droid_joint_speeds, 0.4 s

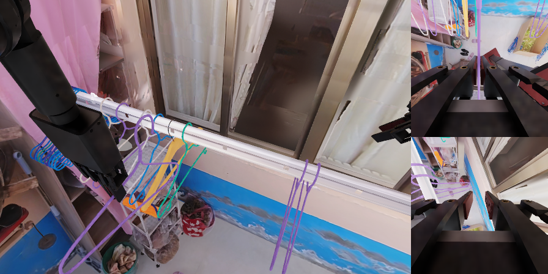R joints -63 0 153 -112 121 135 30, 385 -431 1666, 54 6 -84, 52 -81 28, 26. L joints -54 49 -18 -84 -133 120 -61, 298 219 1672, 11 -5 -99, -55 -84 -1, 5. Camera -6 88 2086, 72 -11 -68, -15 -99 0

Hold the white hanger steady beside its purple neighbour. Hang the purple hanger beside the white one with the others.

[0.00, 0.00, 0.00, 0.00, 0.00, 0.00, 0.00, 0.67, 0.03, 0.07, -0.10, -0.05, -0.05, -0.03, -0.16, 1.00]
